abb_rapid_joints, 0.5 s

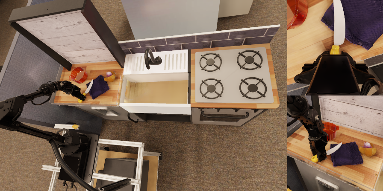R joints 14 6 46 0 35 36, 229 58 13, 2 1 -100, -39 -92 -1, 25. Camera -1 -501 700, 31 30 -90, 10 -96 -28
MoveAbsJ [14.4,6.2,46.2,0.4,34.7,35.7], vmax, fine, tool0;
g_MoveTo 25.1;

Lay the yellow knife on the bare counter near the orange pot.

MoveAbsJ [14.0,-0.6,43.9,0.3,43.1,35.5], vmax, fine, tool0;
g_MoveTo 0.0;
